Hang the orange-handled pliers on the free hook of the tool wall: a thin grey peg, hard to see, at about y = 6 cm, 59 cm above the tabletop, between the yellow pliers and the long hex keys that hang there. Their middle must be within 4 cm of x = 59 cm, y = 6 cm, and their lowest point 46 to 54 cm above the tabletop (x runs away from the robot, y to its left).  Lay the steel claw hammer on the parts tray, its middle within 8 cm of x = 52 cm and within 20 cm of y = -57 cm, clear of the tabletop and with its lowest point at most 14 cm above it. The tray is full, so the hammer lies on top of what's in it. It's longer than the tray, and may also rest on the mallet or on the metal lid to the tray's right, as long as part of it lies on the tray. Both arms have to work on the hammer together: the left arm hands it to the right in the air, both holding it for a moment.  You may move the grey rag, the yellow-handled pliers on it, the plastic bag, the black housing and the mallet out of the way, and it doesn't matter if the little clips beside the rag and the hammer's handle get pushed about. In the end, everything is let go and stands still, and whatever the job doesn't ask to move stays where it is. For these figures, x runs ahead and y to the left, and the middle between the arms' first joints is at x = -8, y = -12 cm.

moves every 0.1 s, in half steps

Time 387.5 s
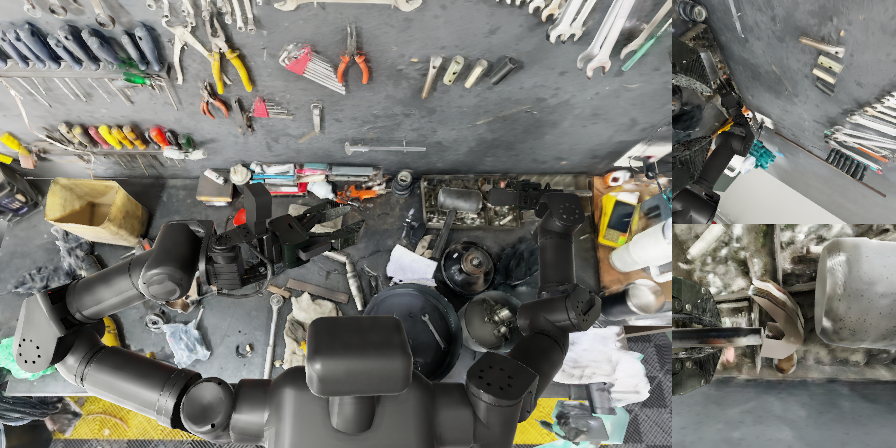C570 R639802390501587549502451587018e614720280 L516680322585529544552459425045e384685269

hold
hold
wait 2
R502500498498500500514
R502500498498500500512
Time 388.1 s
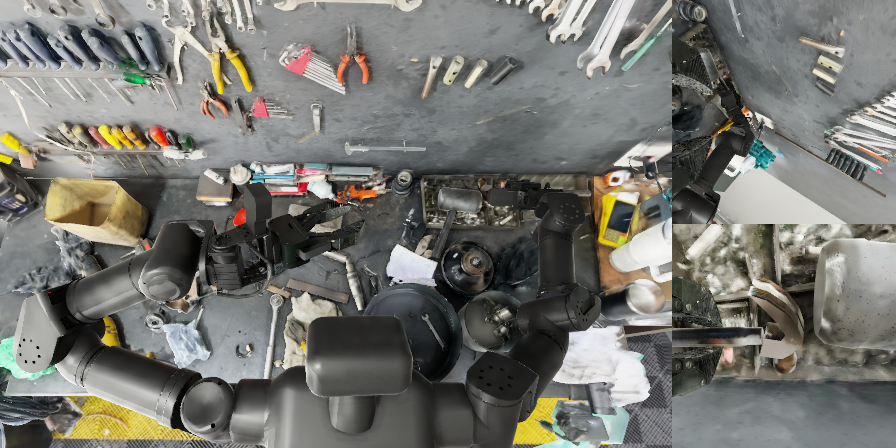C570 R639803390500587549502451587019e614720280 L516680322585529544552459425045e384685269

R502500500500500498510
R500506496
R502506494
R506504494
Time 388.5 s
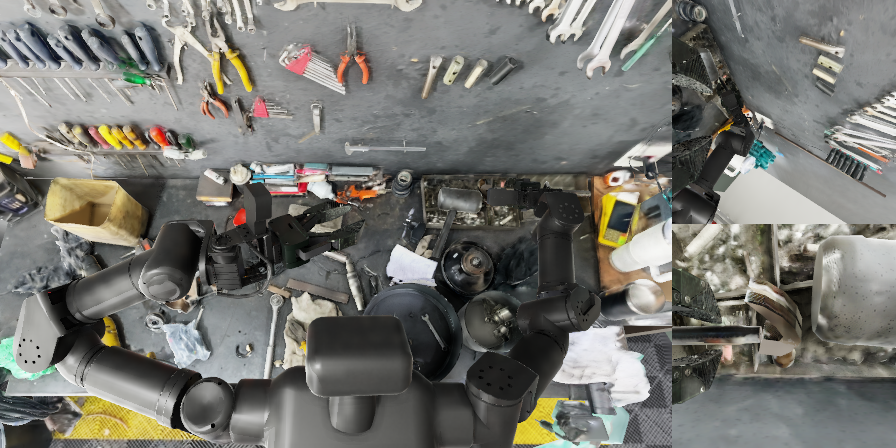C570 R638802390501587549501451587028e614720280 L516680322585529544552459425045e384685269

R504502496
hold
hold
hold
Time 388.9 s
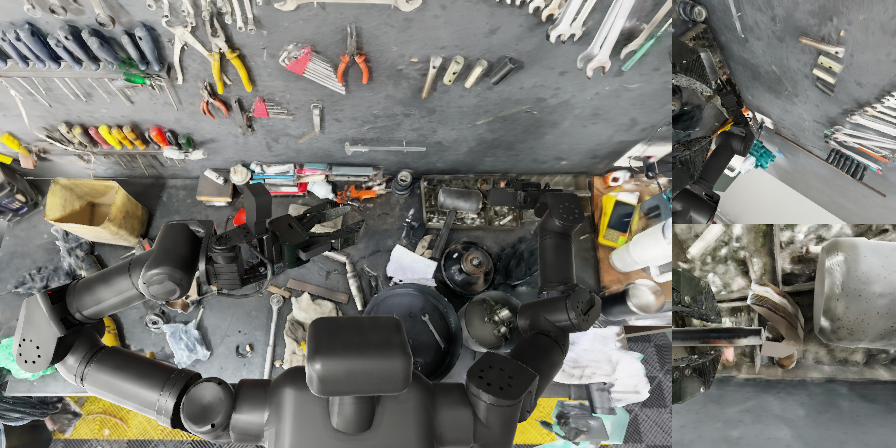C570 R639802390501587549501451587028e614720280 L516680322585529544552459425045e384685269

hold
R499478488
R500456476
R502440472
R502438470
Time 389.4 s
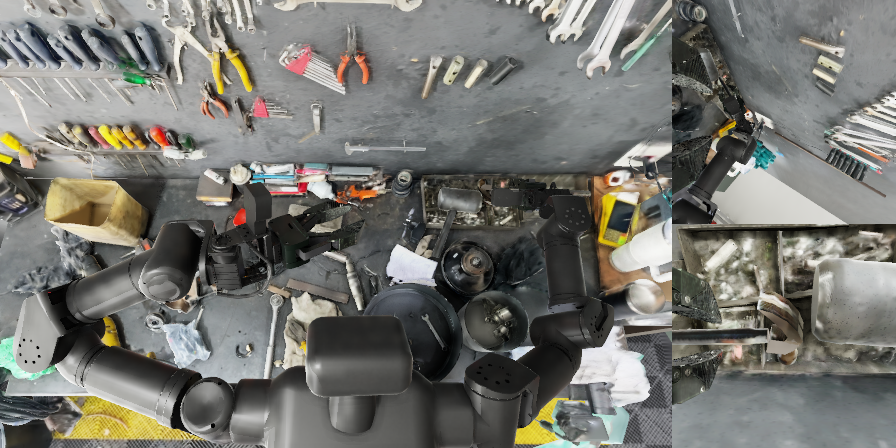C570 R639793385501588548502452588028e621720271 L516680322585529544552459425045e384685269

R501424466500498500524
R501414462500500500524
R503404462502500500540
R501406460502498500529
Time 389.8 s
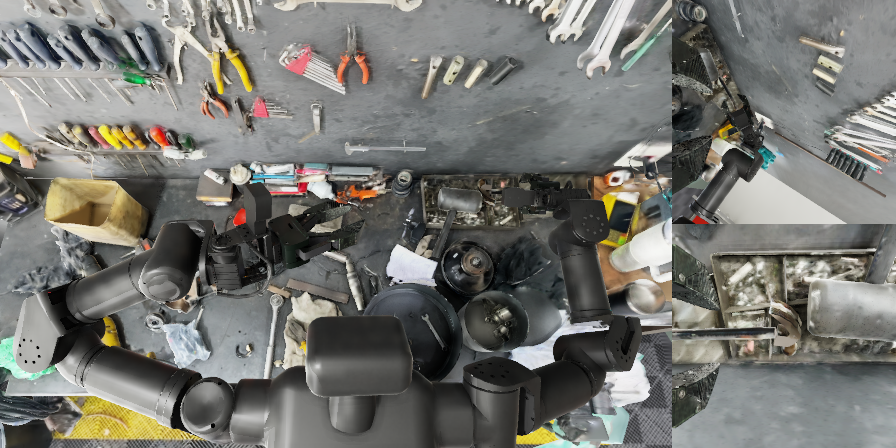C570 R638776378500588548502452588061e629715261 L516680322585529544552459425045e384685269

R505406460502500498540
R503406460502500498528
R500442476500498500519
R504480494500498498508
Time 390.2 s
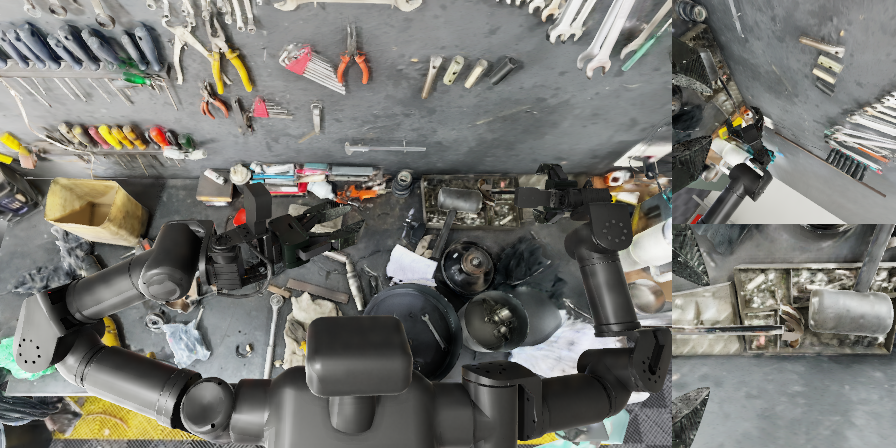C570 R639762372501587548501452587094e635707254 L516680322585529544552459425045e384685269

hold
hold
R496496502
R498496502
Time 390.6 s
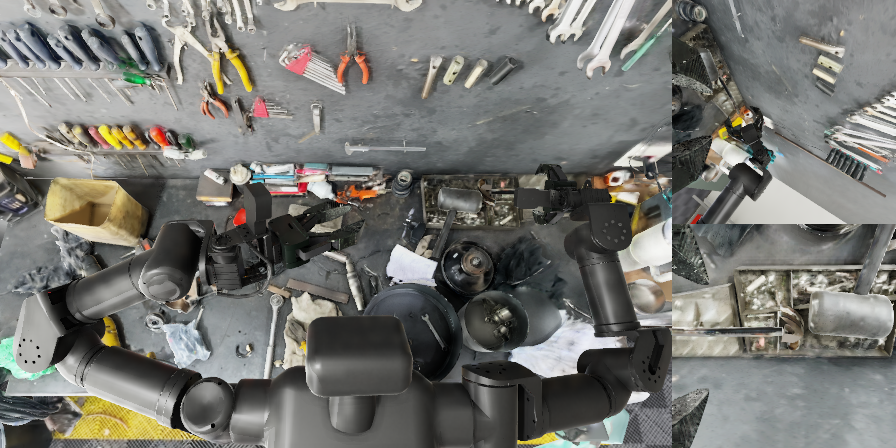C570 R639762371501588548501452588095e635707254 L516680322585529544552459425045e384685269

R498498502
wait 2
L502506500e500502500
L508520503496500500500e505504508
L518542505490500503500e510508521
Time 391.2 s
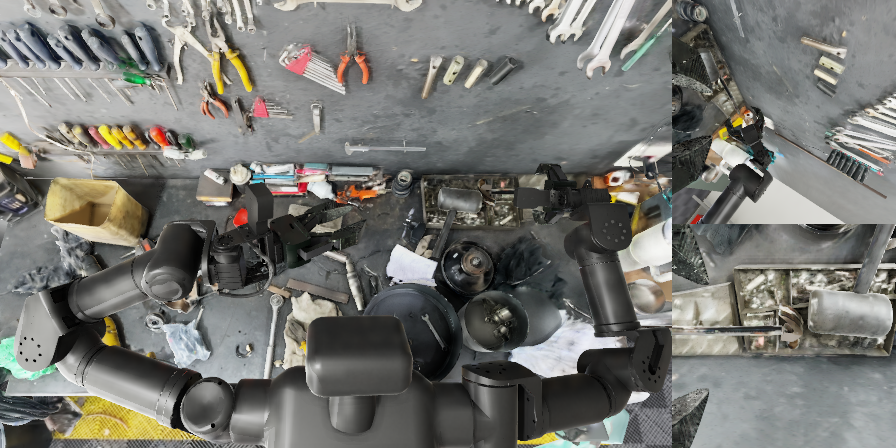C570 R639762372501588548501452588095e635707254 L517682323585530543552458426045e385686270

L529564506484500505500e517510535
L536582503481500509500e523512542
L540602499477498514500e530514550
L543620489475498516500e534516554
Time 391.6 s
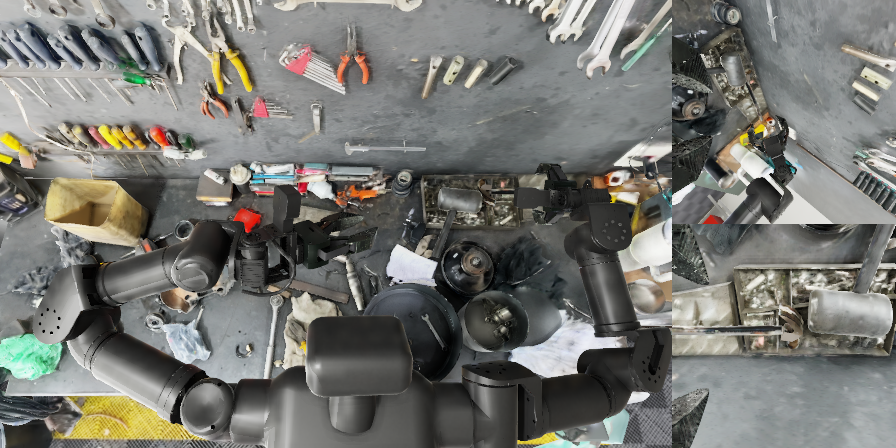C570 R639762372501588548501452588095e635707254 L524700323582542540557452433045e390688279

L544638477475500520500e540518555
L541652463474502526500e544516557
L532662449474502530500e550514556
L520668440478502534500e552514552
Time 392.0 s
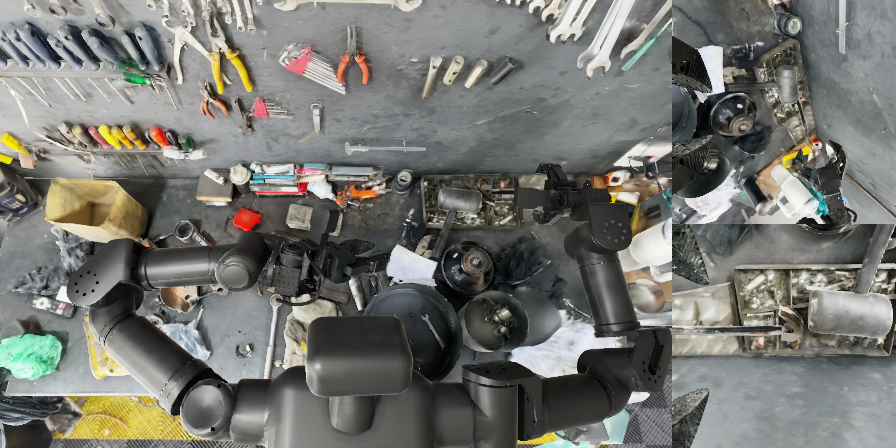C570 R639762372501588548501452588095e635707254 L530726318574559533565452441045e398691288

L505670429481504538500e554512550
L488664423481504540500e556510546
L472656424485504541500e553508542
L457644427489506541500e553506536
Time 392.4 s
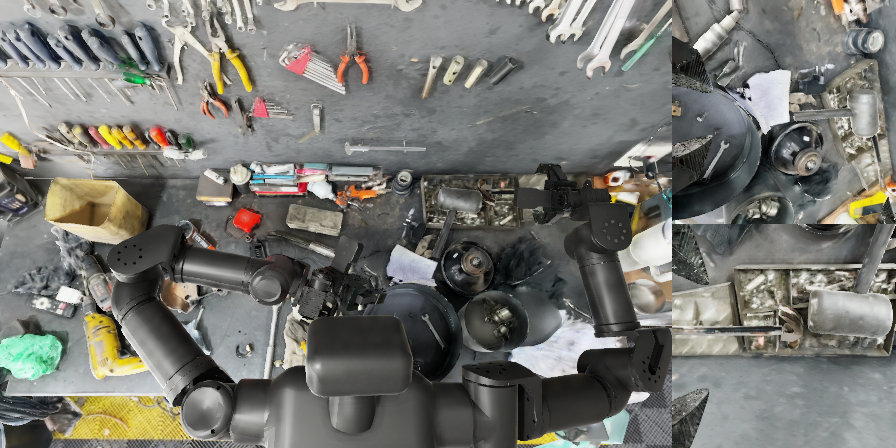C570 R639762372501588548501452588095e635707254 L527762302552583522577467445045e409694298

L445630432493506541500e549504533
L440610442497506536500e544502527
L440590450498506532500e538500521
L443570462500504528500e531500518
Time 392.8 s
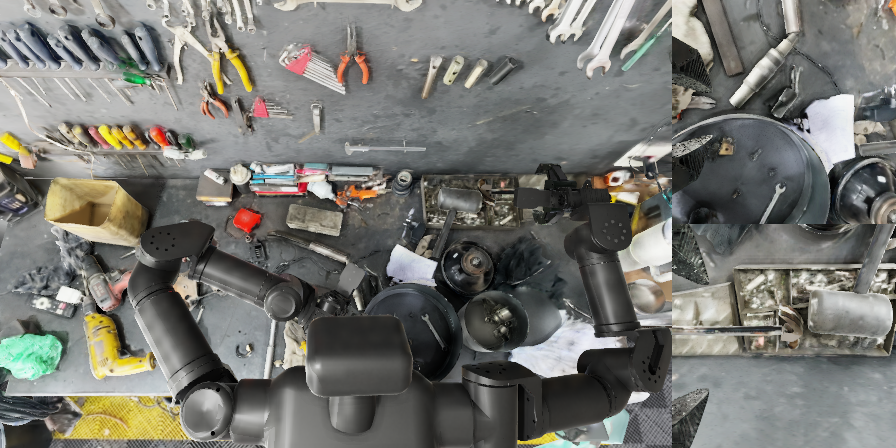C570 R639762372501588548501452588095e635707254 L515783291531593519581485443045e417694303

L456550473499504520500e523500512
L473530484499502512500e513500507
L488512495e506500504
L498504500
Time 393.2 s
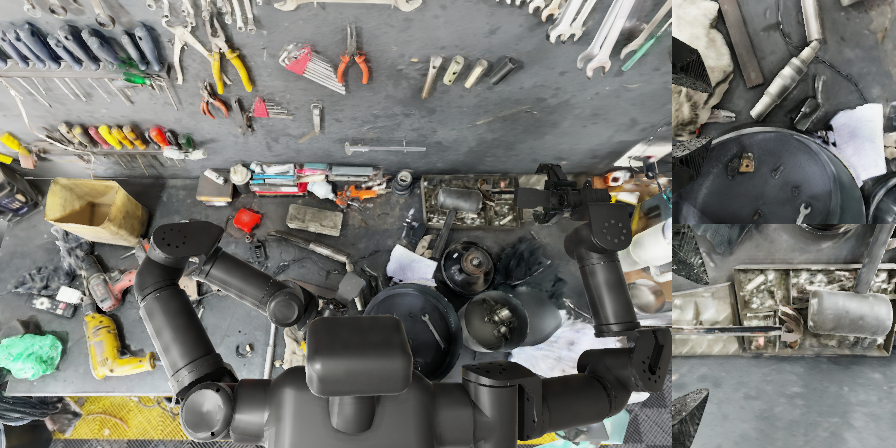C570 R639762372501588548501452588095e635707254 L511788288524595518581491442045e420694305

hold
hold
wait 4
L498510506500502500487
L497520512500502500487
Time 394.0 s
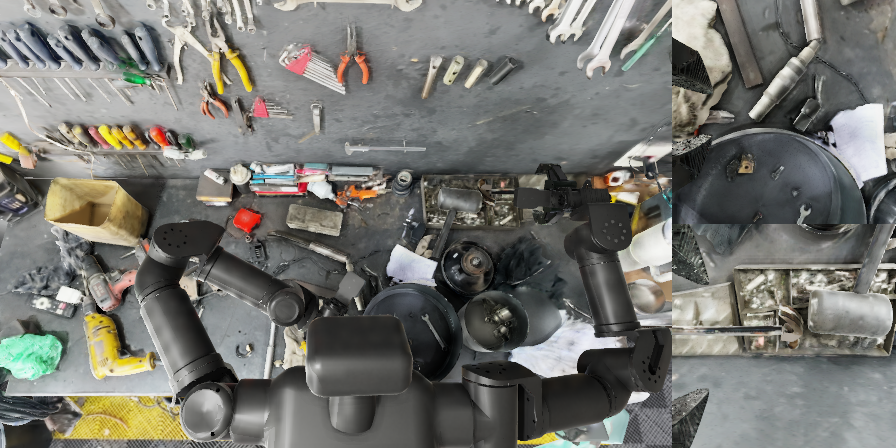C570 R639762372501588548501452588095e635707254 L511789289524595518580491441039e420694305

L497526514500502500489
L497528512500502500495
L496520506
L496520506500502500485
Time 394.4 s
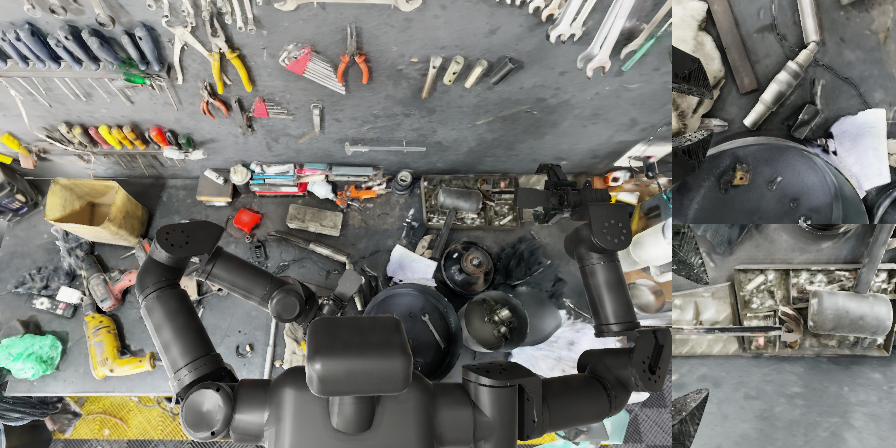C570 R639762372501588548501452588095e635707254 L510794292524595519580491440030e420695305

L499524508500504500486
L497528510498502500489
L497528510498502500500
L496520506
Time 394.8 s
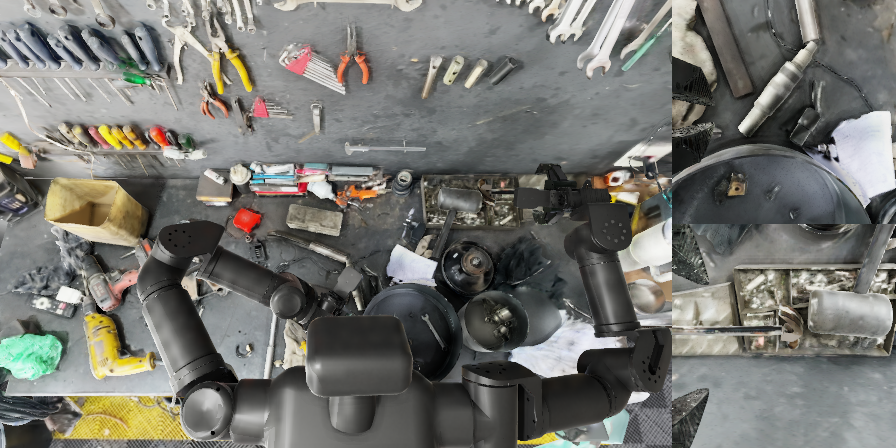C570 R639762372501588548501452588095e635707254 L510798295525595518579491439018e421696305

L498520506500502500489
L501524508500504500489
L497528508500502500492
L497528508500502500500
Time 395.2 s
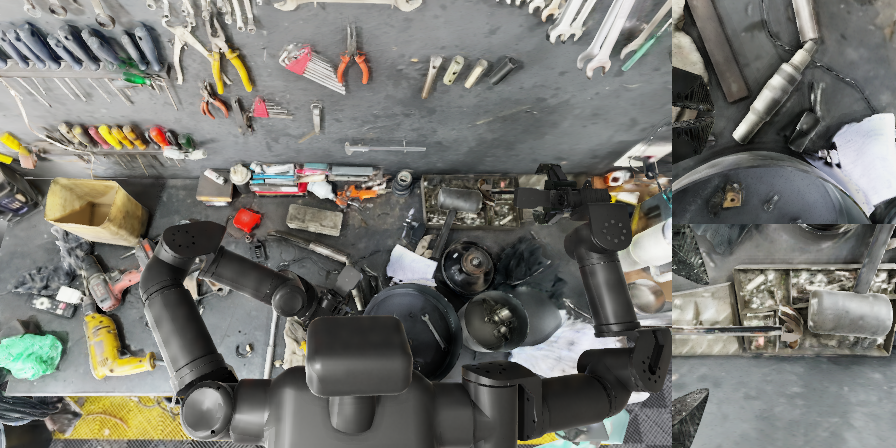C570 R639762372501588548501452588095e635707254 L510803297525595518578491438005e422698305

L498518504
L498520502
L500526498
L498532498
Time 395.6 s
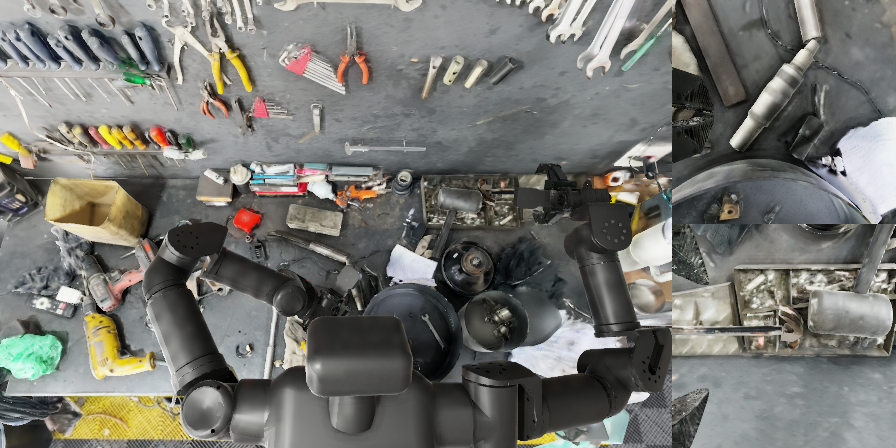C570 R639762372501588548501452588095e635707254 L509808298525595518578492438004e422700305

L500526498
L495522490
L492520478
L493514480
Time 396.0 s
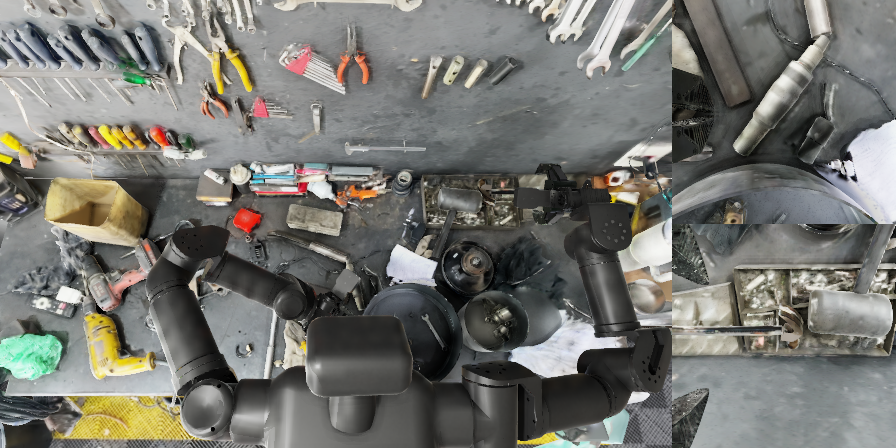C570 R639762372501588548501452588095e635707254 L509812297525595519578492438004e423702304

L490506477
L486504469
L486504467
L483504465
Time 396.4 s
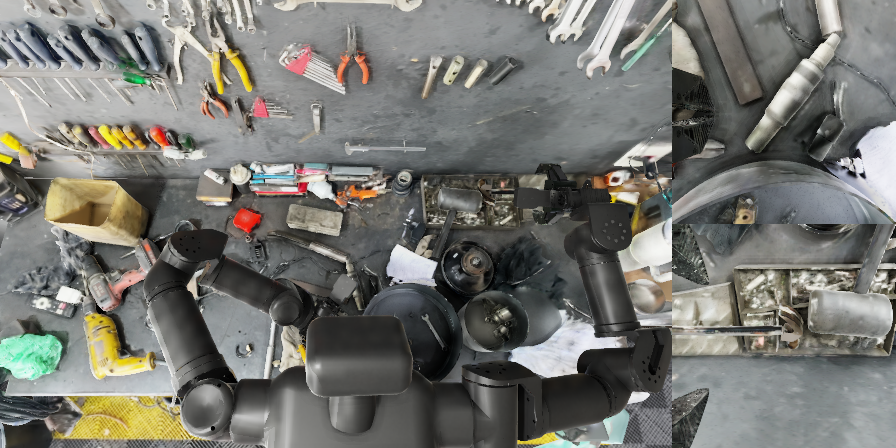C570 R639762372501588548501452588095e635707254 L507812294525595519578492438004e421703303

L483504465
L483504465
L492486475
L501466484498498500500
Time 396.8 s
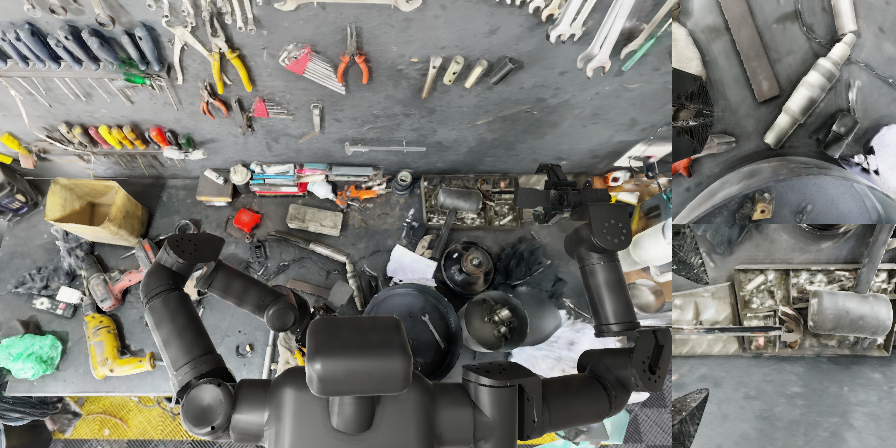C570 R639762372501588548501452588095e635707254 L505810289524595518578492438004e419704302

L507468489502498498523
L510482493504496496523
L507492489502496496517
L507496485502496498507
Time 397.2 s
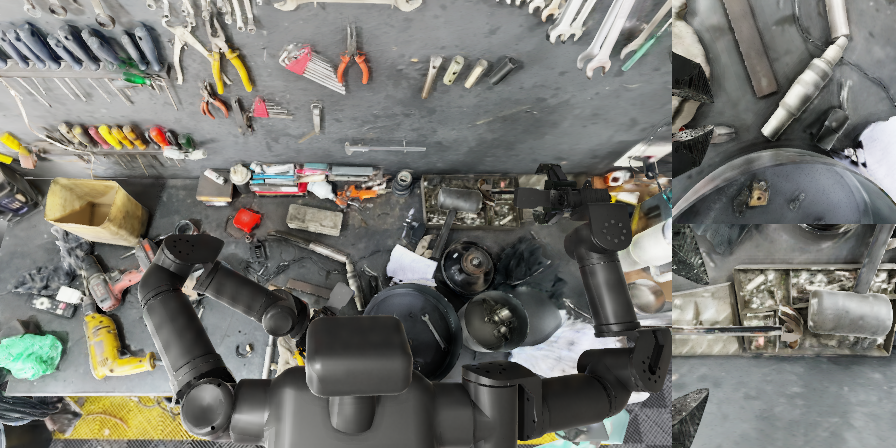C570 R639762372501588548501452588095e635707254 L506806288526594522580492441025e418704302

L505496488
L505496486500498498500
L505496490502496498500
L503496490
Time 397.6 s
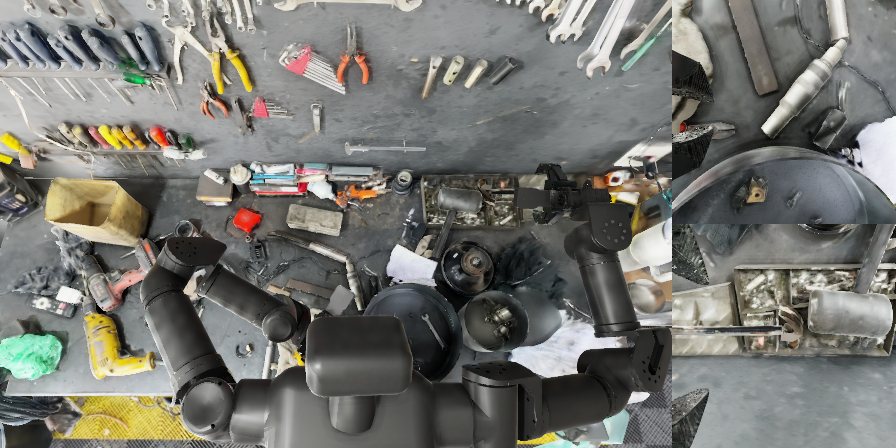C570 R639762372501588548501452588095e635707254 L507806287526594524581492442026e418706301

L505496488500498498500
L505496492
L503498490500498498500
L503498492
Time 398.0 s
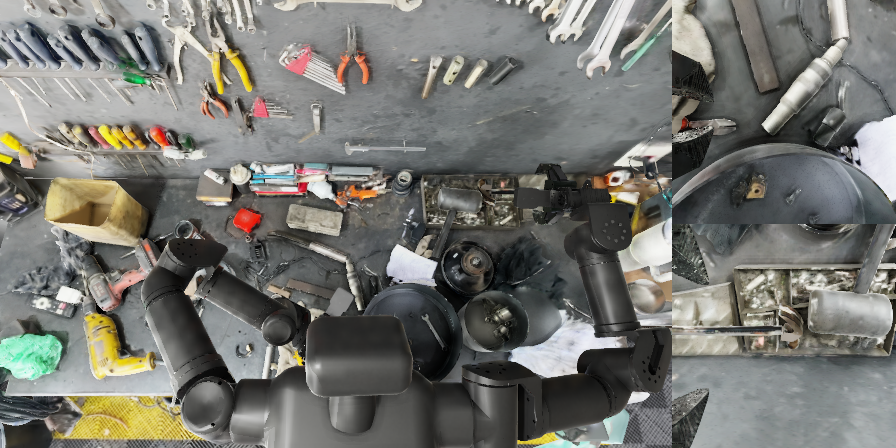C570 R639762372501588548501452588095e635707254 L507805286526593525582492444026e418708301

L503498490
L503496492502498498500
L505496492
L503498488
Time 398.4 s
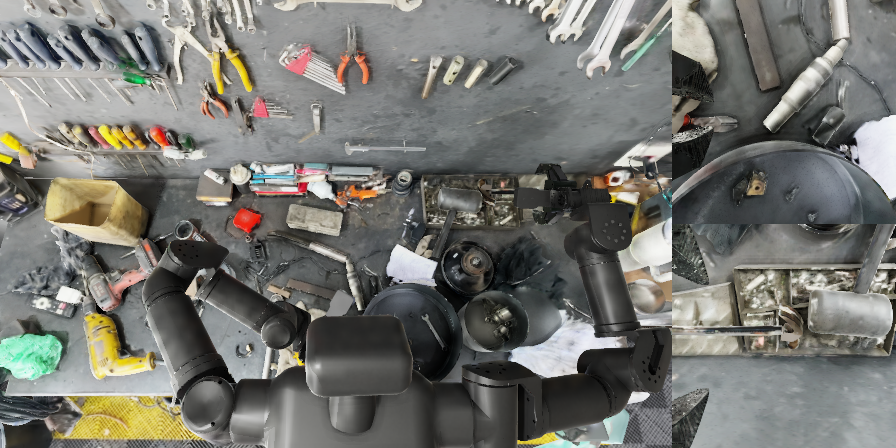C570 R639762372501588548501452588095e635707254 L508805285526593526583492445026e419709300

L503498492500498498500
L504496494
L503498490
L502498494500498498500
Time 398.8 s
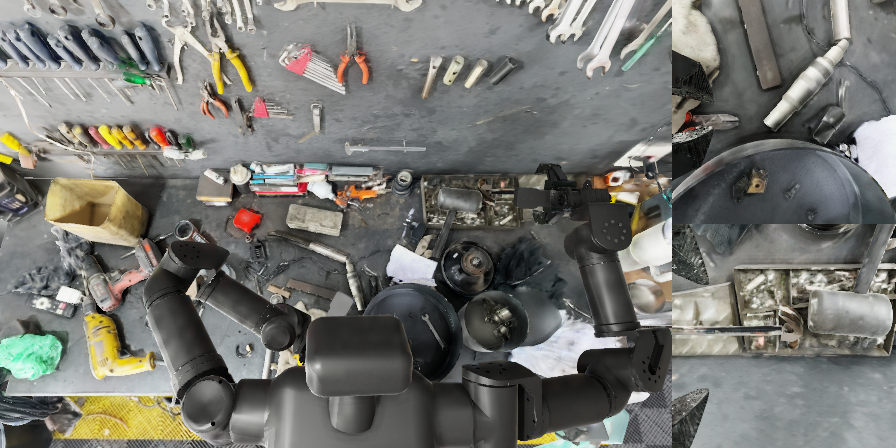C570 R639762372501588548501452588095e635707254 L508804285527592527584492446026e419710300

L504498494
L500500494
L500500496
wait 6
L502506498
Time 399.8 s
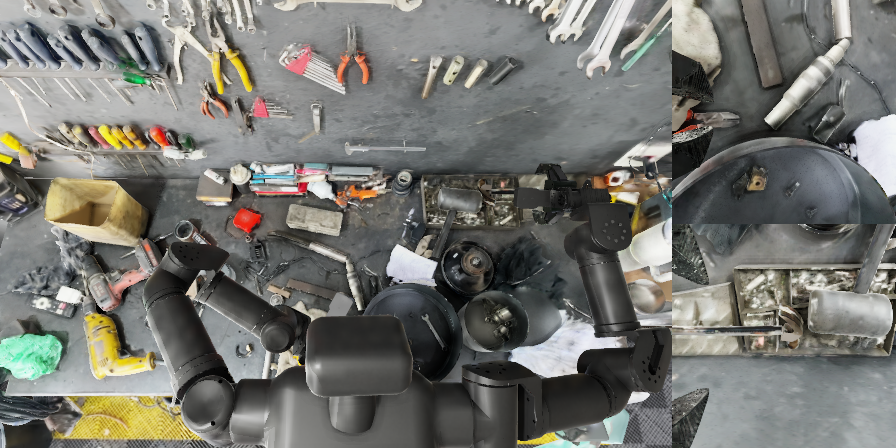C570 R639762372501588548501452588095e635707254 L508804284527592527584491446026e418711299

L504512496500498500500
L504516496
L504516496500496502500
L504514498
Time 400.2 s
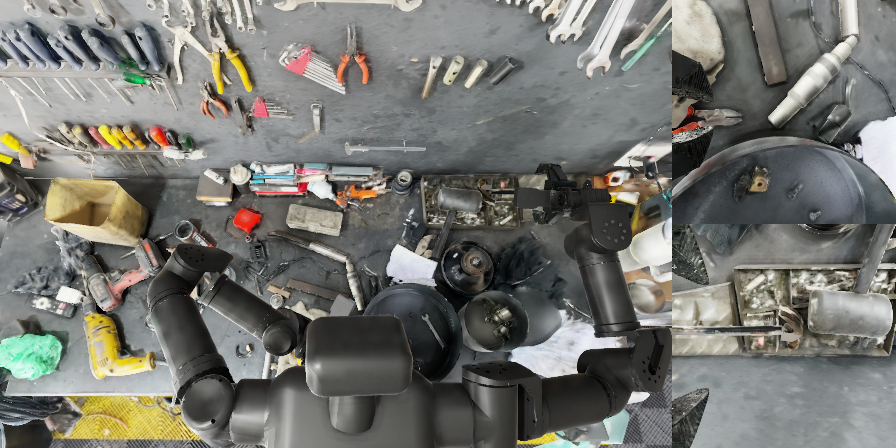C570 R639762372501588548501452588095e635707254 L509807283527593527585491448026e420713299

L504512498
L502510500
L502508500500498500500
L502508500
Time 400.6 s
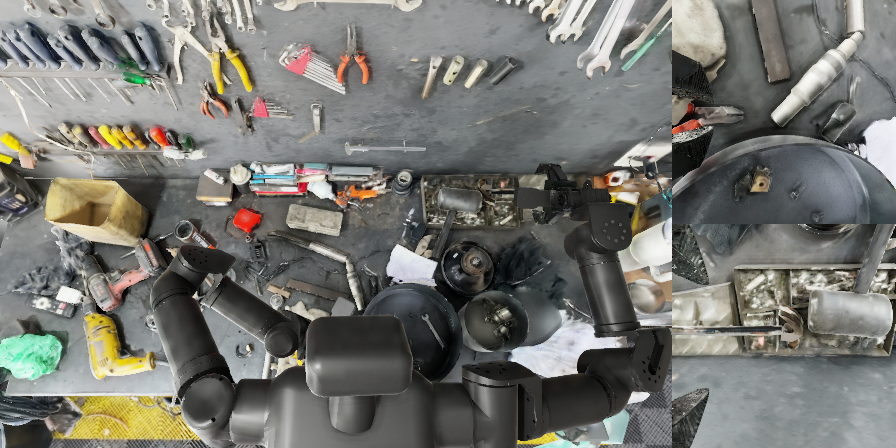C570 R639762372501588548501452588095e635707254 L510809282526593527585491448026e421715299

L500508502
L500508502
L500508502
L502508502
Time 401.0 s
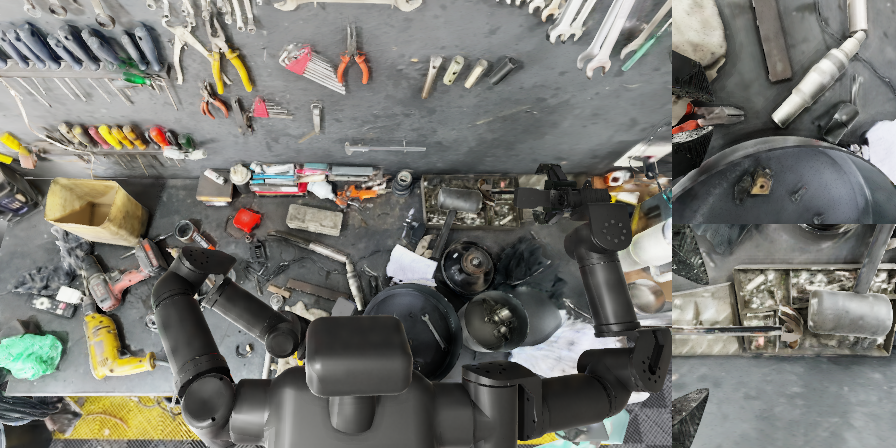C570 R639762372501588548501452588095e635707254 L510810282526593527585491448026e421716299

L502506502
L502506502
L500506502
L500506502
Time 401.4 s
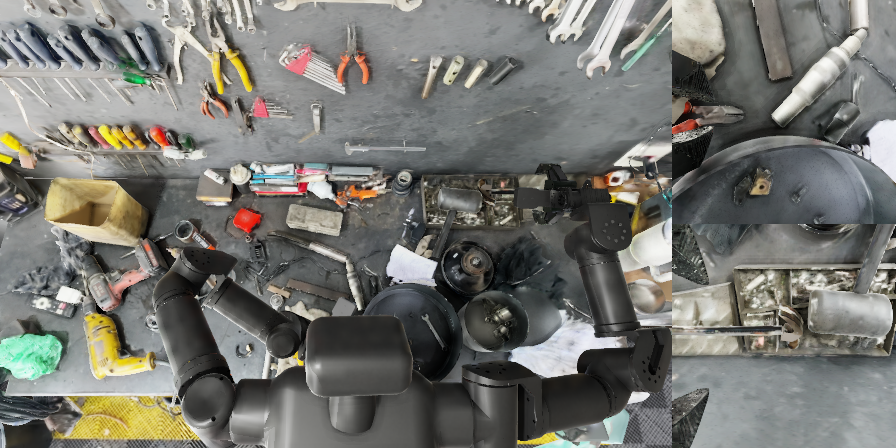C570 R639762372501588548501452588095e635707254 L510811282527592527585491448026e422716299

L500508500
L500508500
L498508500
L498508500
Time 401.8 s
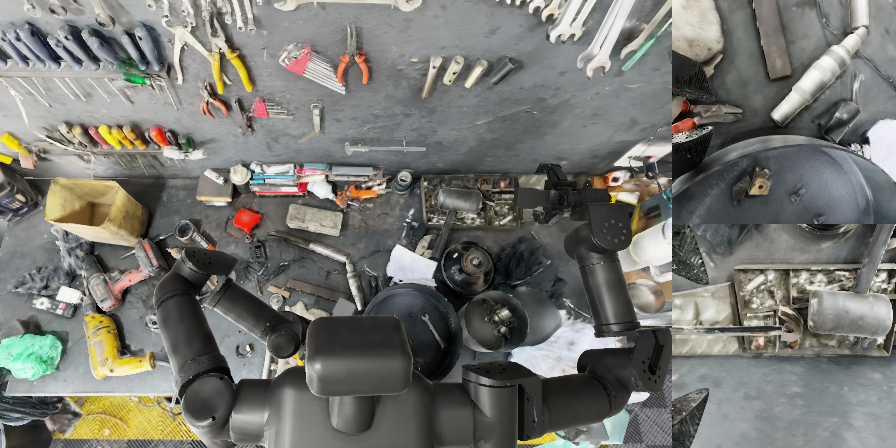C570 R639762372501588548501452588095e635707254 L510811282527592528585491448026e422717298

L496510500
L496510498
L496508498
L496508498
